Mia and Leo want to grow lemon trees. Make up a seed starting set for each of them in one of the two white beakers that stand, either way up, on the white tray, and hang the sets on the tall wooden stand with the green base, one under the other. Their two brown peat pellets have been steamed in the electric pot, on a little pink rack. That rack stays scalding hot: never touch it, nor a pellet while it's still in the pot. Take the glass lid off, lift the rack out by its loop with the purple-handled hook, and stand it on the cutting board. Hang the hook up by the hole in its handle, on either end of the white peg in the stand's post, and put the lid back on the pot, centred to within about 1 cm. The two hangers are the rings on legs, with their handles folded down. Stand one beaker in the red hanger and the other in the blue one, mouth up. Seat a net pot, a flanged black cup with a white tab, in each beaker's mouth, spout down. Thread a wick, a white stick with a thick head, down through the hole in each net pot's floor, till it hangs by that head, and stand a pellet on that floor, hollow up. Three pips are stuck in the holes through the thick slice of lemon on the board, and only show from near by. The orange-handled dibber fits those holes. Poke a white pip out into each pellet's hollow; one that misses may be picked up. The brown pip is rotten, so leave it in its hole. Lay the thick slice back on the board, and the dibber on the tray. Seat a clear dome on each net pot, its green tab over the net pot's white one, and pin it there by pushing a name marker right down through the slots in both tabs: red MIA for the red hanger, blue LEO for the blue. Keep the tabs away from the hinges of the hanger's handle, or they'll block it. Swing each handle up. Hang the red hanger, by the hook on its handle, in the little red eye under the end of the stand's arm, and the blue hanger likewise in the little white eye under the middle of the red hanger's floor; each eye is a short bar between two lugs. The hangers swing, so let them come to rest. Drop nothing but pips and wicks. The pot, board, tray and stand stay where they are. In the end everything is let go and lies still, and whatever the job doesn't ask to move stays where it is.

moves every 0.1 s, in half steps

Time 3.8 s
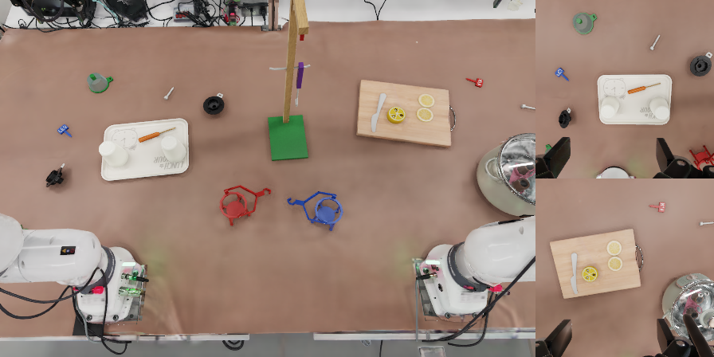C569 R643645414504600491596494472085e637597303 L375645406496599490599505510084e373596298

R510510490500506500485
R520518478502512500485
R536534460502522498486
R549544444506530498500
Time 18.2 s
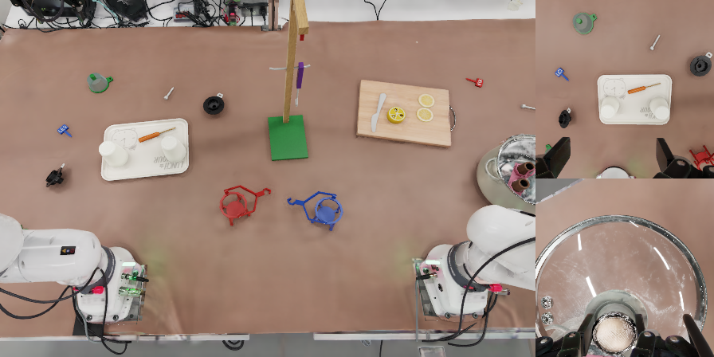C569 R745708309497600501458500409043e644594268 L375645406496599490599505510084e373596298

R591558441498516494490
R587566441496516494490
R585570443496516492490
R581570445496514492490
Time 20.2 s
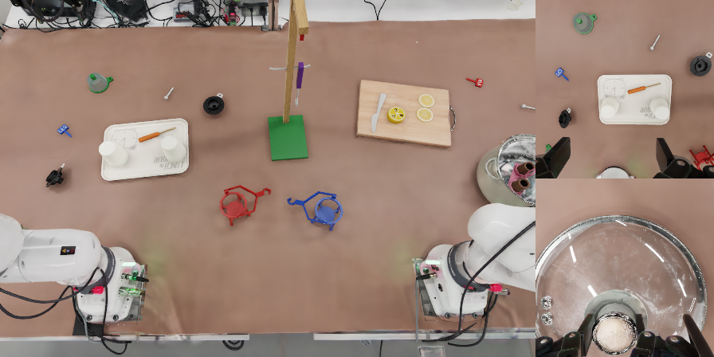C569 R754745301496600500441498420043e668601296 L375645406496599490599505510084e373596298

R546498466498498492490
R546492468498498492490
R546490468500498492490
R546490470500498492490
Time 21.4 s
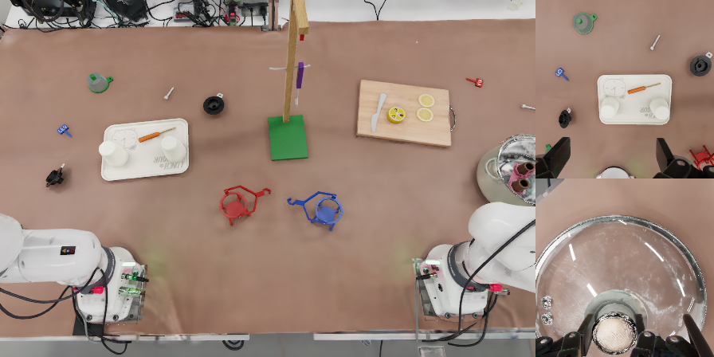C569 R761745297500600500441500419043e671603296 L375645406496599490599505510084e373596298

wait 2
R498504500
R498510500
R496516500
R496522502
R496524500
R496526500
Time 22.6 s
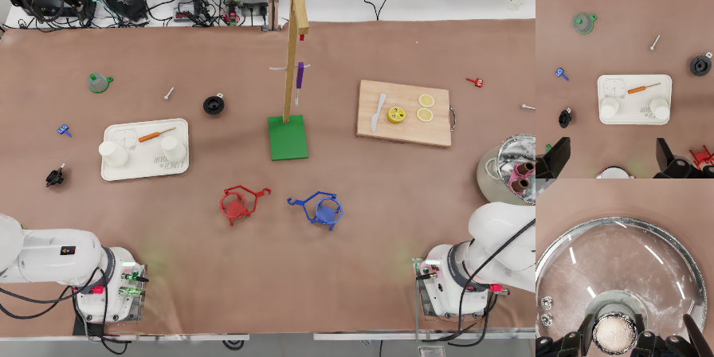C569 R761748297501600499441500419043e672604298 L375645406496599490599505510084e373596298

R496506498
R496506498
R496506498
R496506498
R496504498
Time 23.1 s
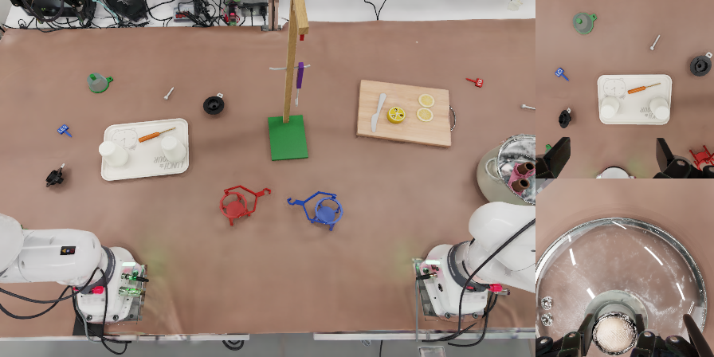C569 R761749297500600500441500419043e673604298 L375645406496599490599505510084e373596298

R498504498
hold
hold
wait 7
R498502500500500502522 L498516494500496500493
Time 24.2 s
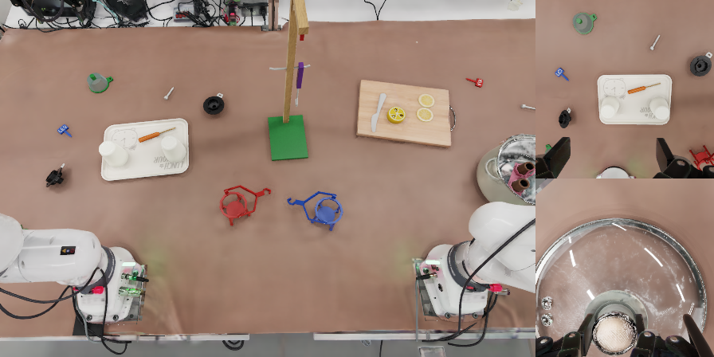C569 R761749297500600500441500419043e673604298 L375645406496599490599505510084e373596298

R498502500500500502522 L494530488502492500493
R496490500500500502522 L490558478502486500494
R498478500500500502518 L486576466504480498500
R498474500500500502505 L486564460504482498500
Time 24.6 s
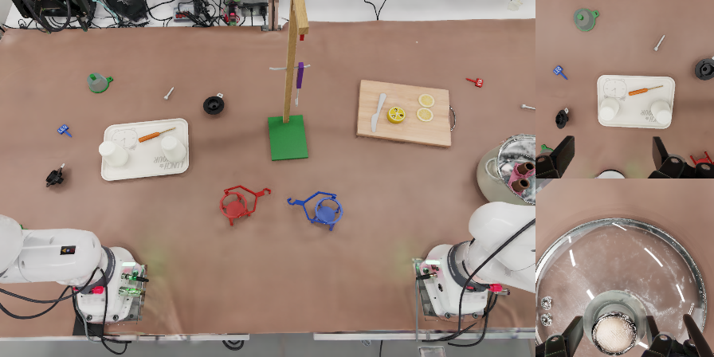C569 R761749297500600500441500419065e673604298 L374653406495599489599506514078e372595296

R498462500 L488564452506480498500
R496450500 L491566446506478496500
R494440502 L493576444508476496500
R492446504 L496558452506482496500
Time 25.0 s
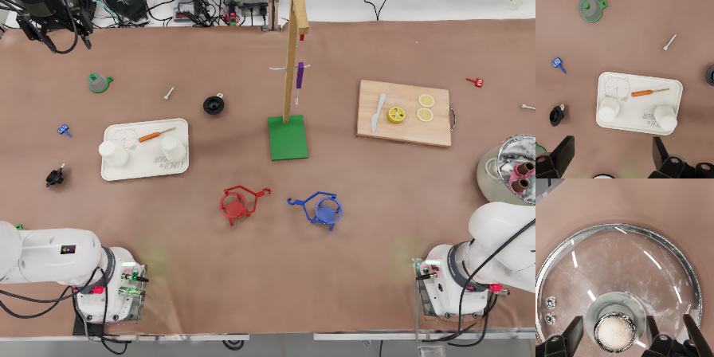C569 R761746296500600500443500418065e672603297 L371664401495599490597507523078e372594290

R490448506 L494560452506480496500
R490452506 L494564452508478494500
R488452504500506502500 L494574450508476494500
R488458504500506502500 L496558456506480494500
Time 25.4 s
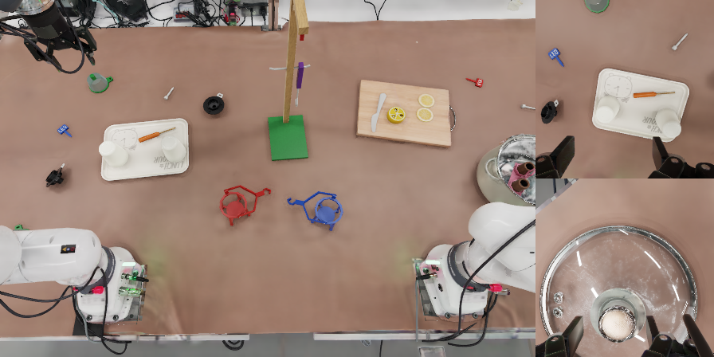C569 R762742296500600500443500418065e669602295 L369675397496600491595506531078e372593285

R488464504500506500500 L496562454506480496500
R488472504498506500500 L494564454508478496500
R488478504498506502500 L494574452508476496500
R486480504498506502500 L496556458508480496500
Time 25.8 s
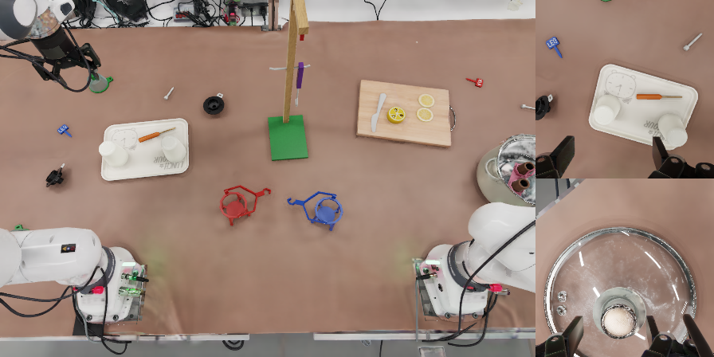C569 R762740297500600500443500418065e668601294 L367686392497600492592506539078e372593281

R486480504498506502500 L496558456508478496500
R488482504 L494560456508478496500
R490486504 L492570452508476496500
R492492502 L496554458508480494500
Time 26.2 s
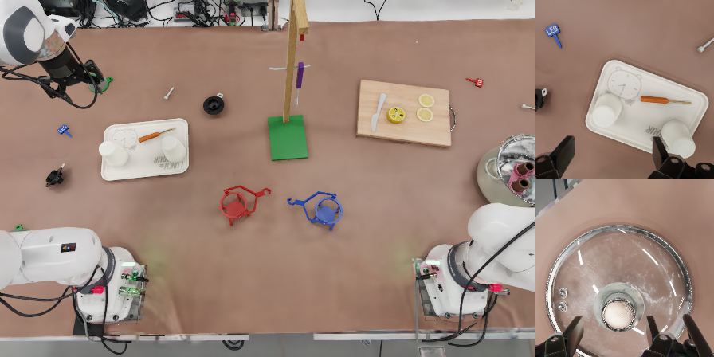C569 R761738297500600499442499419065e666600293 L365697388497600493588506546078e372593279

R494498498 L496556458508478496500
L494560458508478496500
L492568454508476496500
R502504500 L496552462508480496500
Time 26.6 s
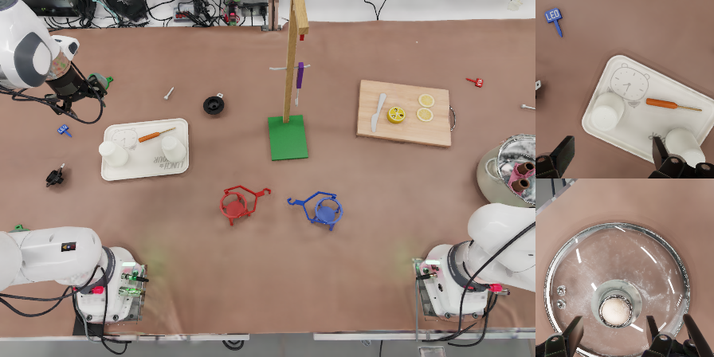C569 R760737297499600500441500419065e666600292 L363708383498600494584505554078e372593277

R504502500 L494556460508478496500
R504502500 L494558460508476498500
R504502500 L492564458508476498500
R504502500 L496550464508480498500
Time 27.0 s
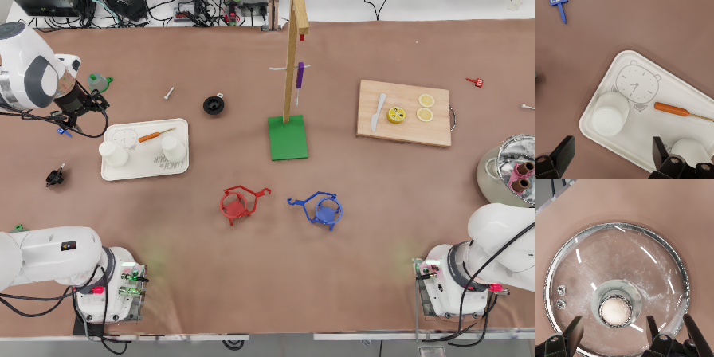C569 R760737297499600500441500419065e666600292 L362717379498600496580504560078e372593277

R504502500 L496544466506482498500
R504502500 L496538472506482498500
R504502500 L496536476506484498500
R504502500 L498532480506484498500
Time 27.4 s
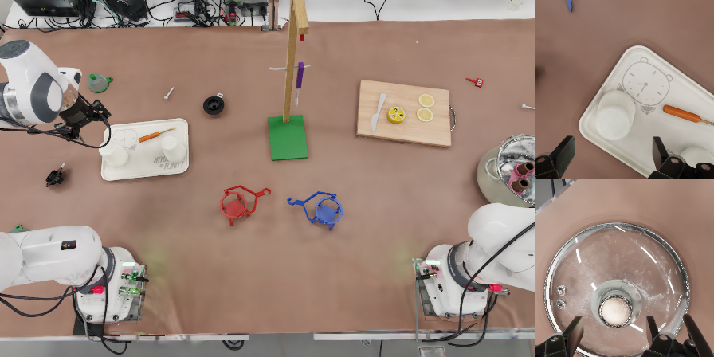C569 R760737297499600500441500419065e666600292 L360725375498600497575503566078e372593277

R504502500 L498528482506486496500
R504502500 L500524486504488496500
R504502500 L500520490504490496500
R504502500 L500520492504490498500
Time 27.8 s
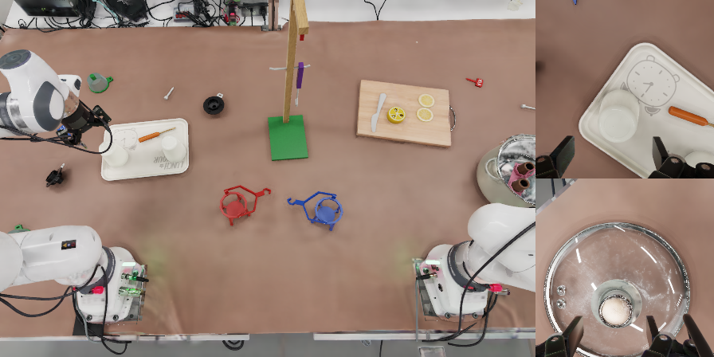C569 R760737297499600500441500419065e666600292 L360728372498600498573502568078e372593277

R506502500 L500520494504490498500
R504502500 L500522492502490498500
R504502498 L500520494502490498500
R504502498 L500516496502492498500
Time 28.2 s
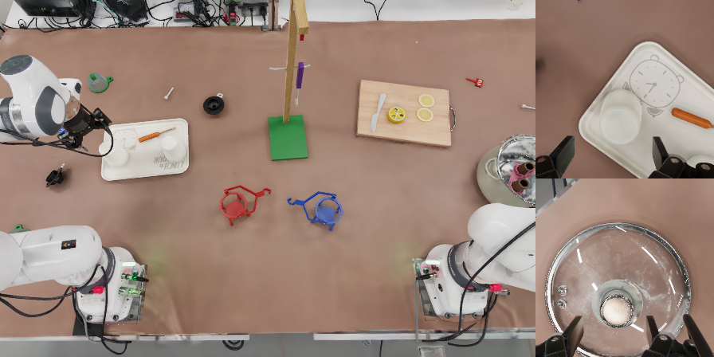C569 R760737297500600500441500419065e666600292 L359730371498600499571502570078e372593278

R504502498 L502510500502492498500
R504502498 L502508500502494498500
R502502498 L502506500502494498500
L502506500502494498500
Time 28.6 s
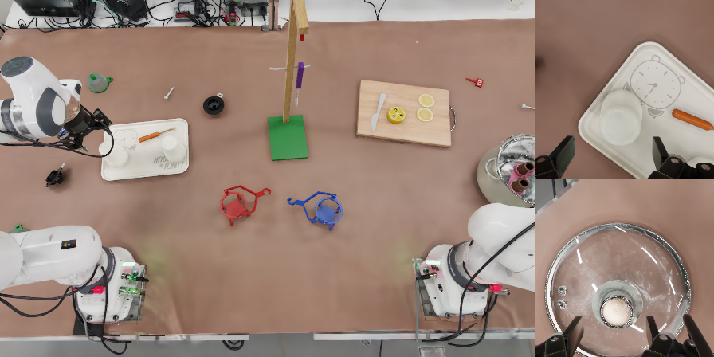C569 R760738297500600500441500419065e666600292 L359731371498600499571502571078e372593278

L502506500
L502504500
hold
hold
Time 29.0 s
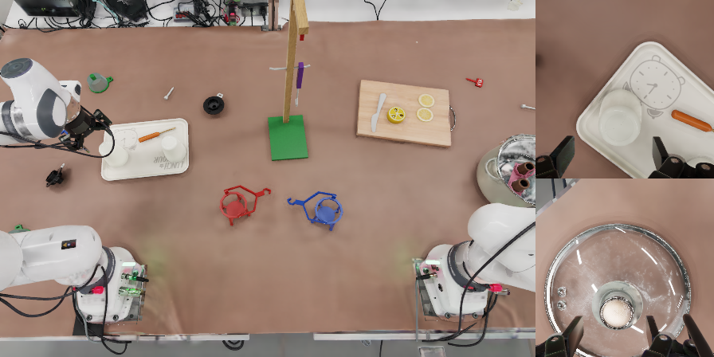C569 R760738297500600499441499419065e666600292 L360731371499600500569501572078e372593278

hold
hold
L500512502
L502526504
L502542504
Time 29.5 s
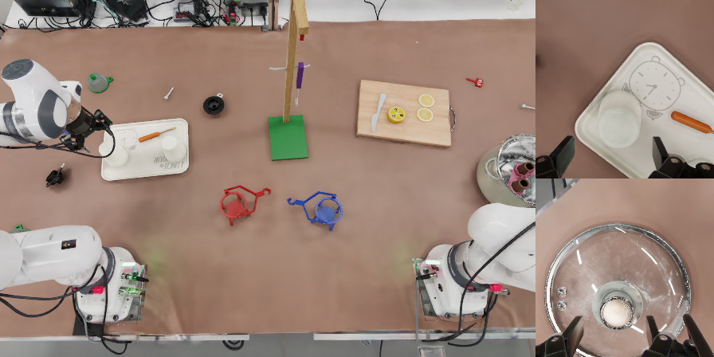C569 R760738297500600499441499419065e666600293 L360733372499600500569500572078e372593280

L502552504
L502542502
L502538502
L502532502
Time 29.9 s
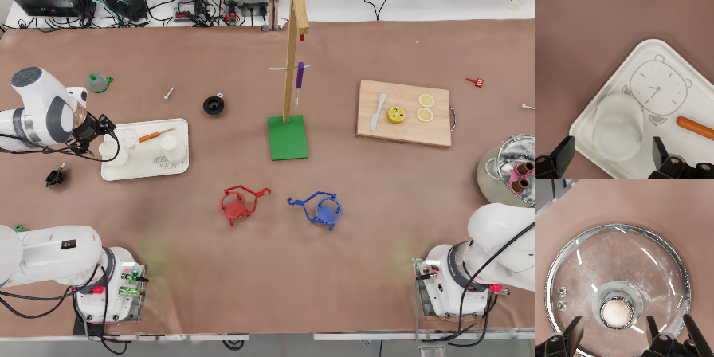C569 R760738297500600499441499419065e666600293 L360740372499600500569501572078e371593286

L502520504
L502518502
L502516502
L502518502
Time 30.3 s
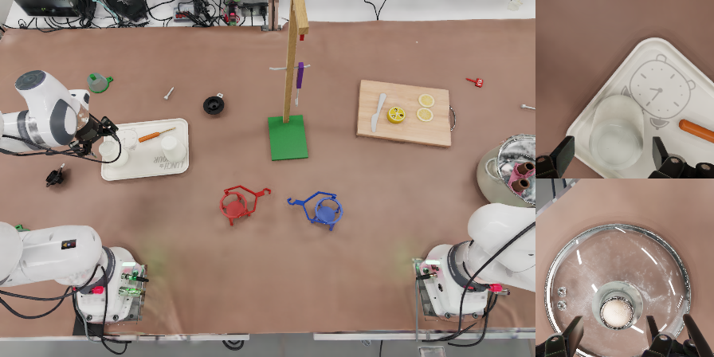C569 R760738297500600499441499419065e666600293 L360742372499600500569501572078e370594289

L502520502
L502520500
L502522500
L502516500
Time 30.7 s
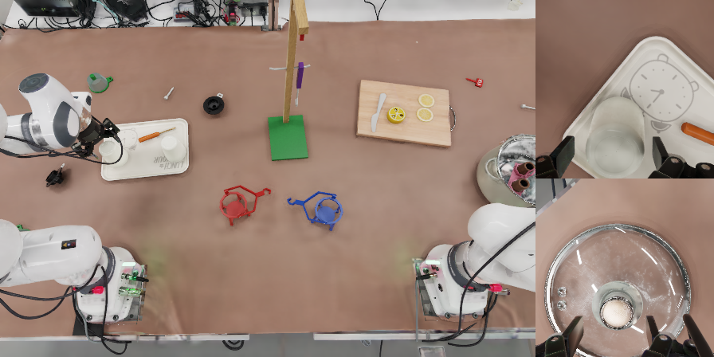C569 R760738297500600499441499419065e666600292 L360745372499600500569501572078e370595292

L502510500
L502504500
hold
hold
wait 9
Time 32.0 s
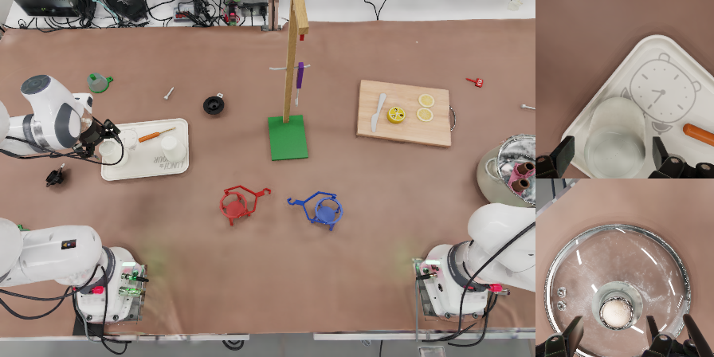C569 R760738297500600499441499419065e666600292 L360747372499600500569501572078e369595293

L502498502500502500460
L502498502500502500460
L500498502500502500460
L500498500500502500460
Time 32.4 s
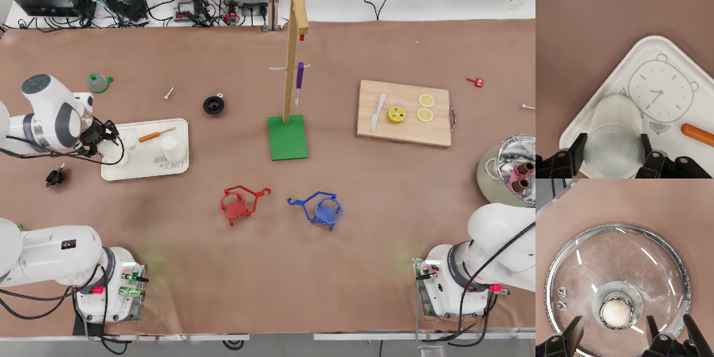C569 R760738297500600499441499419065e666600292 L360746372499600500569500572055e369595293

L500500496500500500460
L500500496500500500460
L500500496500500500460
hold
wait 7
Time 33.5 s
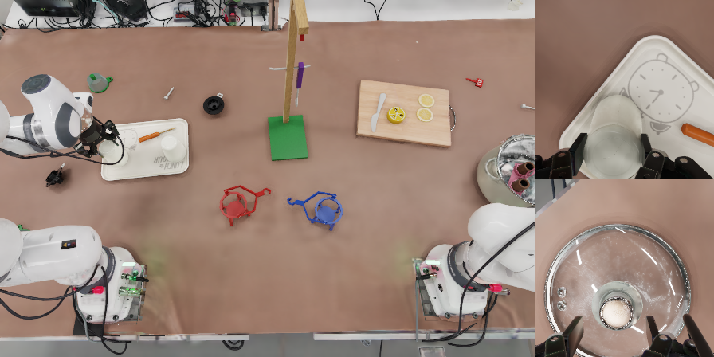C569 R760738297500600499441499419065e666600292 L360746372499600500569500572055e370595293

R484494506500494502469 L500484498
R468490510500488504469 L500466498
R440482515500478510470 L502442498500500496490
R416472523502470512484 L506418496500500494490
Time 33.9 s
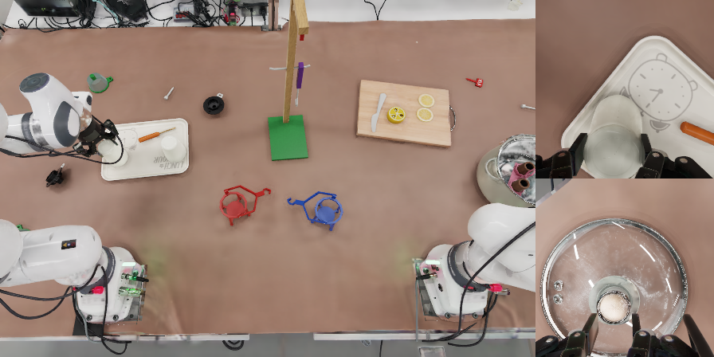C569 R757738298497600498445497416035e665599291 L360744372500600500569500572055e370594291

R422470523504472510500 L506420498500502494490
R414466527506470510500 L516410500500502486490
R406466525506466512500 L526406498500502476490
R402468525504464514500 L532406500500502472490
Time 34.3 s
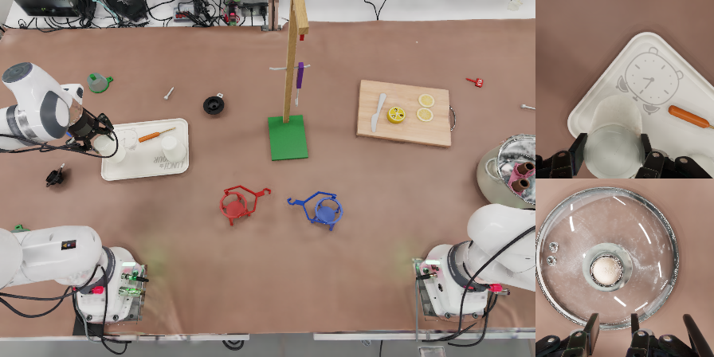C569 R746734301491600498457494410034e658596285 L363733371506600499568496573055e371593280

R400468527506462514500 L538402502502502468490
R402468529506462514500 L544400502502502466490
R402468529508460514500 L550398502502504464490
R426474521506470510500 L538420504502504472490
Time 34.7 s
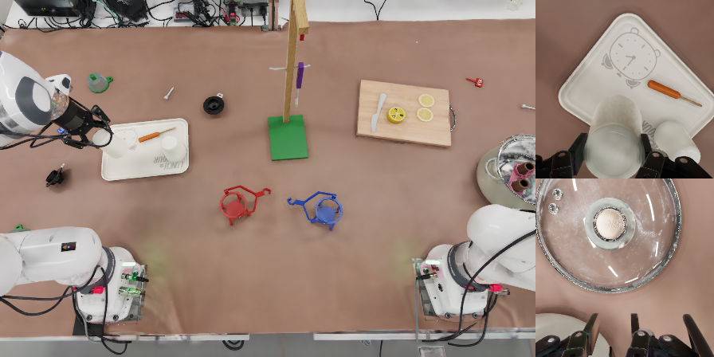C569 R733730305485599498472493404034e651594277 L369721370522598499567486573055e371593271

R426474519506470508500 L542420504502504472490
R422474519506468510500 L550420502502502468490
R410472521508464512500 L560412503502502464490
R428478519506470510500 L546426504502502472490
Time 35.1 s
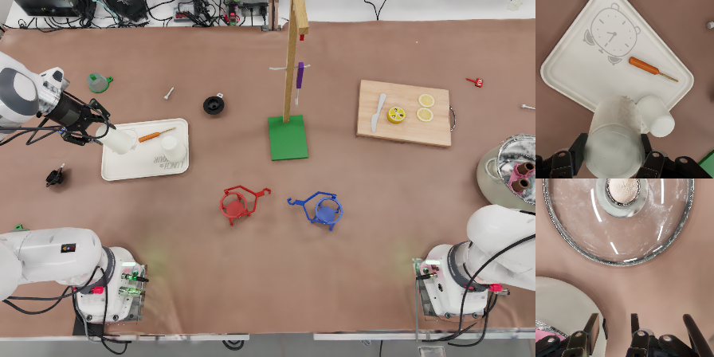C569 R723727307479598497485494401034e646593271 L376712368535594499564476573055e371593265

R426476519508470510500 L548426504504502472490
R422476519508468510500 L558424503504502468490
R412474521508464512500 L568418501504502464490
R430478517508472508500 L550432502504502472490
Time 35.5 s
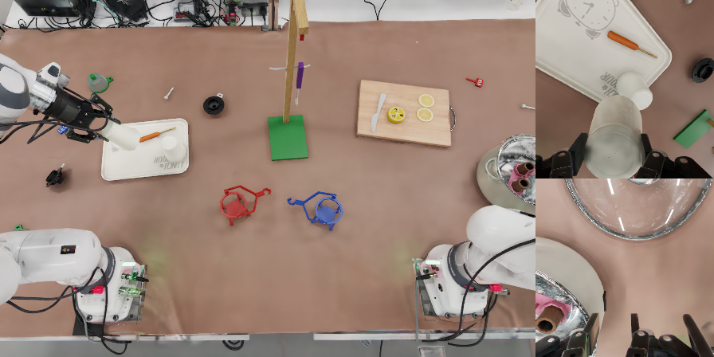C569 R713724310474597497498496400034e641594266 L385704367548588500560467573055e370594261

R428476517508472508500 L552432502504502472490
R424474517510468510500 L562430501504502468490
R414472519510464512500 L574424499504502464490
R430478517508472510500 L554436503504502472490
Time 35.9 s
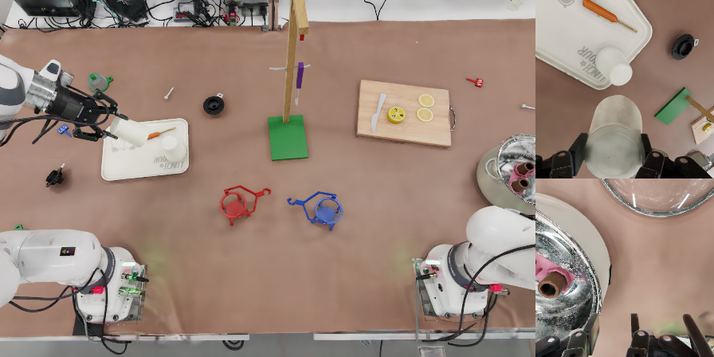C569 R704720313469595496511499401034e637594260 L395697366560580500554459573055e369594258

R428478519510472510500 L556438501504502472490
R422476521512470510500 L564438499504502470490
R412474525514466512500 L576434497504502464490
R428478523512474510500 L558448497504500472490
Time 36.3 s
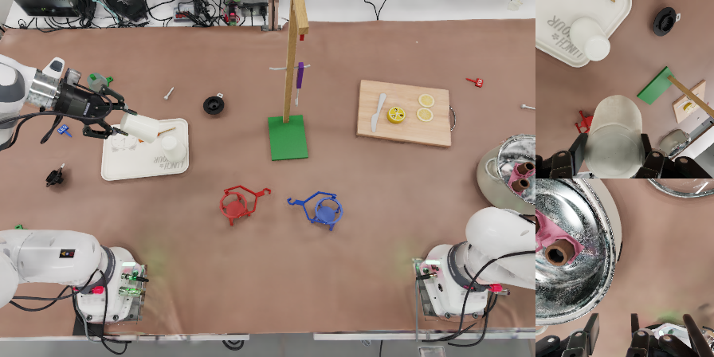C569 R694718315466594494524503403034e634596255 L405690365571570500548451573055e368595256

R424476525514474512500 L560450495504500472490
R416474527516472514500 L568450491504500468490
R406470531518468518500 L580446489504500464490
R424476527516474514500 L560456491504500472490
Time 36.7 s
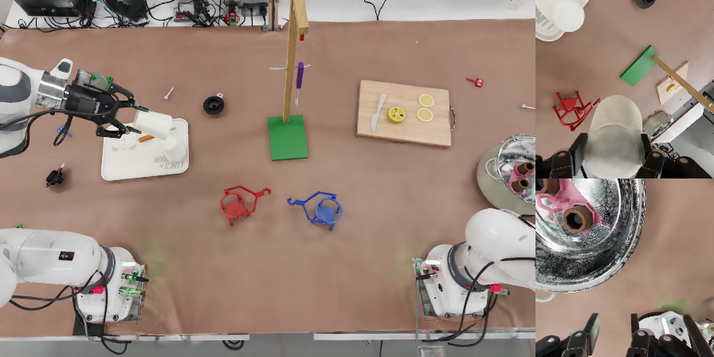C569 R685715317461592493535508407034e631597250 L416685364580559500541445573055e366595256

R422474527516474514500 L562458491504500472490
R416474529518474514500 L568456491504500470490
R406470531518470516500 L582452489504500464490
R424476525516476514500 L562462491504500472490
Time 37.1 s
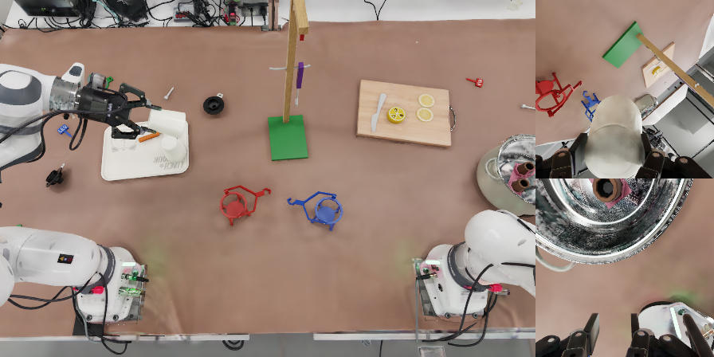C569 R675711320457590493545515412034e630599245 L427681362588547500532440573055e365595256

R422476525516476514500 L564464491504500472490
R416474525518474516500 L568464493504498470490
R406470529520470518500 L582460491506498466490
R422476523518476514500 L564470493504500474490
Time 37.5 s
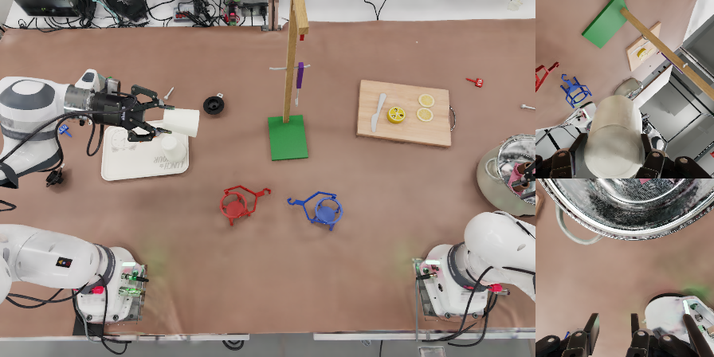C569 R665708323452587493554523419034e630601241 L438677360594534501523435573055e364595256

R422474523518476514500 L568474493504500474490
R416472523520474514500 L572474499504500470490
R406468527522470518500 L586476499504500466490
R422474521518476514500 L568486501502502474490
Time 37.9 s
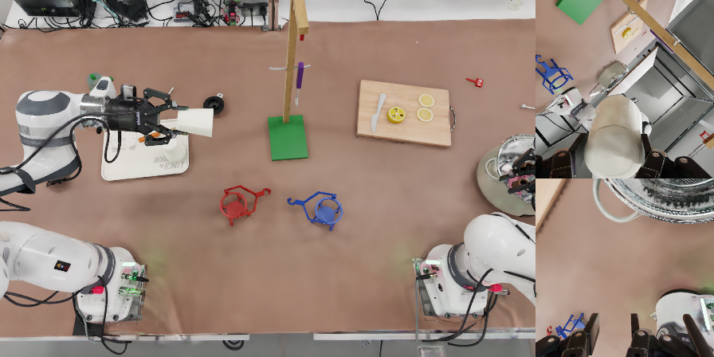C569 R655705326448585493561531427034e631603237 L449673357598520502513432572055e363595258

R420474521518476514500 L572494505502502474490
R416472521520474516500 L578492509502500472490
R406470525522472518500 L590490507502500466490
R424474519518476514500 L572496507502500476490
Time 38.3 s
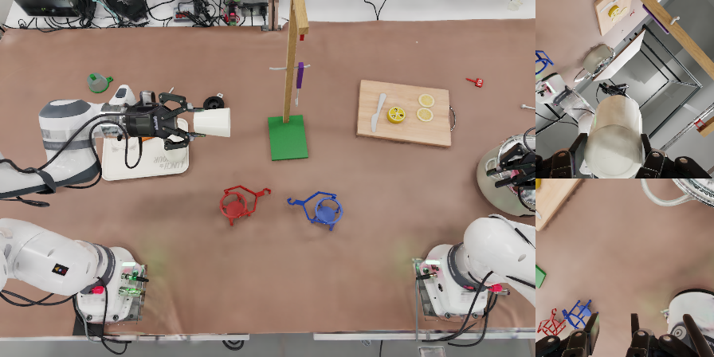C569 R645702329444582493566540436034e633605234 L460671355600506502503431572055e365594265

R420474517518476514500 L574500507502500474490
R416472519520476516500 L580496511502500470490
R406468521522472520500 L592494509504500466490
R424474515518478516500 L576500513504500474490
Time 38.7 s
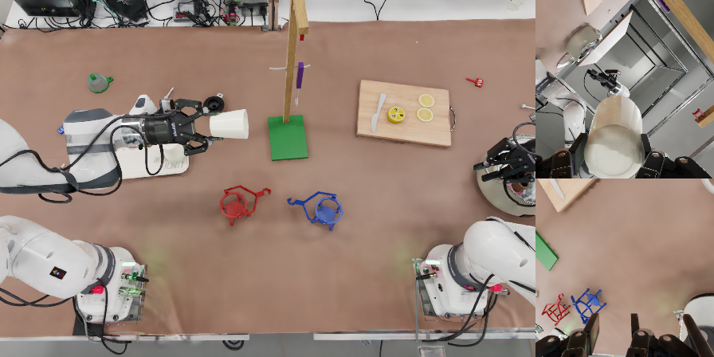C569 R635699332439579492570548447034e636607231 L470670352600492501493431572055e369593274

R422474517520478516500 L580506515504500474490
R416472519522476516500 L588502519502498472490
R406468523524474518500 L600502517502498466490
R424476517520480514500 L582506517502500474490
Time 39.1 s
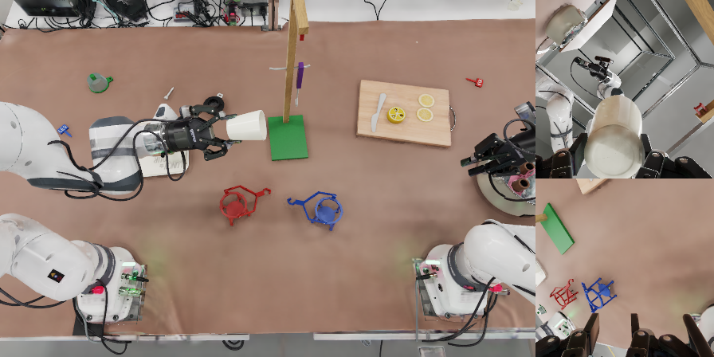C569 R625696334435576491571556458034e640608230 L481670350598478502483433572054e376593284

R422476521522480514500e528510490 L580512519504500476490
R416474525526478516500e530508494 L578512523504498474490
R410472527528476518500 L580510521504498472490
R402472527528476518500 L576512517502498476490
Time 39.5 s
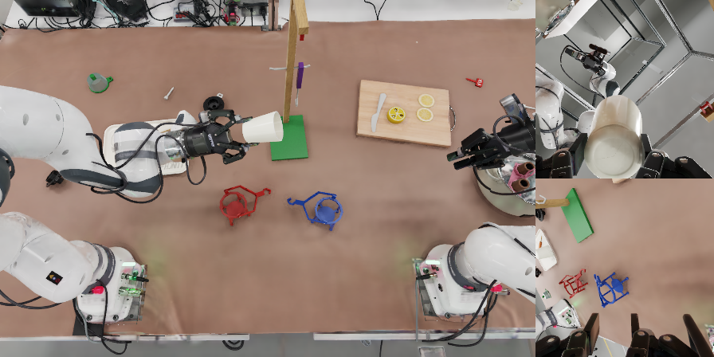C569 R614692337431572491571564471034e643608230 L491671349594467501476434572054e384596295

R398470529528474520500 L568514519502498478490
R402470527528476520500 L558512521502498480490
R402470527528476520500 L540506522502498486490
R402470527530476520500 L528504522502498490490
